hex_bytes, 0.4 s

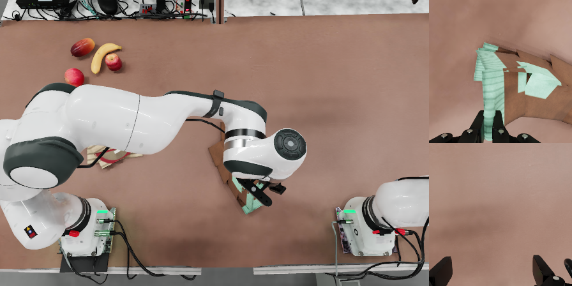R 591 539 619, 1 100 -7, 100 -2 -8, 90. L 147 847 180, 1 100 -1, -71 2 70, 12. Camera 1036, -2 93 36, 100 2 0

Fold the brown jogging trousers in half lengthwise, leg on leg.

8008008008008008000007ED93548A810806274FF2
